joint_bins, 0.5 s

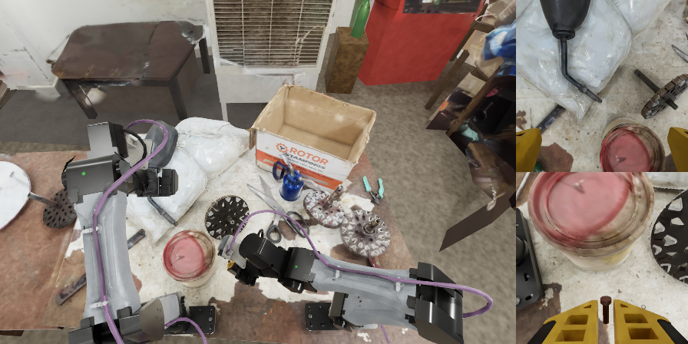R joints 67 67 38 -15 -2 1, 126 76 141, 25 67 -70, 92 -38 -4, 7. L joints 13 76 97 -83 7 11, 275 272 323, 49 -1 -87, -1 -100 1, 93. Camera -83 20 899, 56 -2 -83, -2 -100 1

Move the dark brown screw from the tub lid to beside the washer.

127 160 109 155 127 128 0 128 128 128 128 128 128 255
